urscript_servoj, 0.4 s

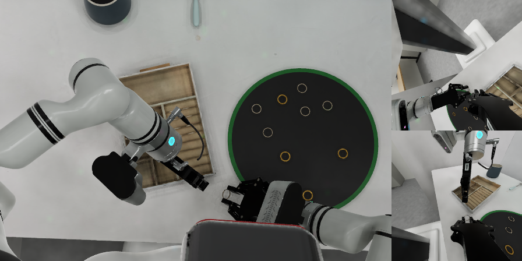R joints 10 94 22 103 21 -24 -181, 167 -6 49, 20 64 -74, 95 -31 0, 18. L joints -30 -102 -60 -90 -72 80 -9, 184 55 79, -23 -52 -83, 48 68 -56, 10. Camera 76 50 1067, 20 2 -98, 10 -99 0
servoj([0.1665, 1.6336, 0.3753, 1.7989, 0.3614, -0.4130, -3.1531]) # right
rq_move(181) # right
servoj([-0.5271, -1.7784, -1.0393, -1.5689, -1.2612, 1.3932, -0.1552]) # left
rq_move(214) # left

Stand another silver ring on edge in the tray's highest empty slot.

servoj([0.0620, 1.6709, 0.3719, 1.7600, 0.2904, -0.3140, -3.1820]) # right
rq_move(199) # right
servoj([-0.4217, -1.8148, -1.0615, -1.4985, -1.3217, 1.3410, -0.1308]) # left
rq_move(213) # left
